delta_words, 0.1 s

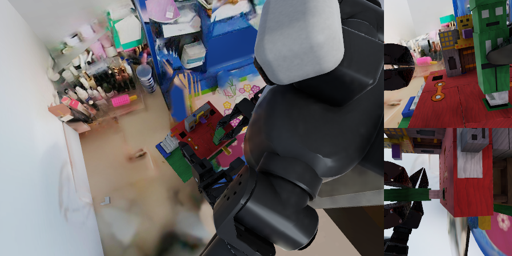R 98 837 274, -75 26 -61, 63 0 -77, 22. L -40 855 249, -54 33 77, 8 93 -35, 0. Camera 1000, 0 94 34, 100 0 0

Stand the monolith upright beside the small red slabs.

R down 4 tipaway 0 close 22
